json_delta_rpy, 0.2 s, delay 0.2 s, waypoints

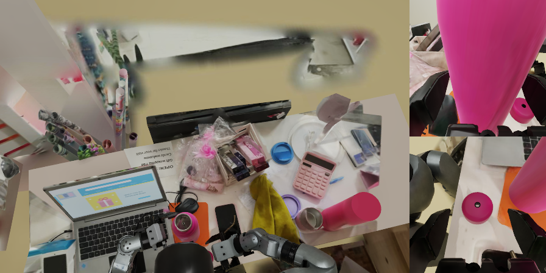R 110 -51 49, -17 75 -64, 98 22 0, 72. L 187 23 138, 22 -97 -11, -98 -22 1, 82. Camera 67 -31 1123, 39 -3 -92, -9 -100 -1

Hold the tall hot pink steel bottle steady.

{"right": {"position": {"x": -0.3, "y": 0.0, "z": -0.2}, "rotation": {"roll": -0.2, "pitch": 0.0, "yaw": 0.1}, "grip": 0.88}, "left": {"position": {"x": -0.3, "y": 0.0, "z": -0.2}, "rotation": {"roll": -0.2, "pitch": -0.2, "yaw": 0.1}, "grip": 0.96}}
